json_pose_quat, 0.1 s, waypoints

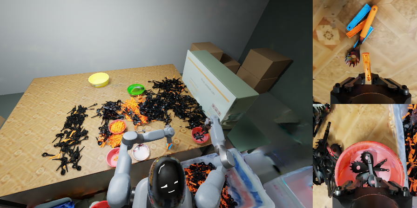R 673 -427 125, 19 3 -98, -97 -17 -19, 24. L 642 -45 85, 47 2 -88, -22 97 -9, 13. Camera -109 45 1310, 70 2 -71, 7 -100 3
{"right": {"position": [0.673, -0.427, 0.125], "rotation": [0.073, -0.761, 0.641, -0.061], "gripper": 0.024}, "left": {"position": [0.642, -0.045, 0.085], "rotation": [0.240, -0.120, 0.963, -0.018], "gripper": 0.013}}

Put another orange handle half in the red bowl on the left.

{"right": {"position": [0.672, -0.427, 0.125]}, "left": {"position": [0.627, -0.018, 0.090], "rotation": [0.237, -0.123, 0.964, -0.018], "gripper": 0.000}}
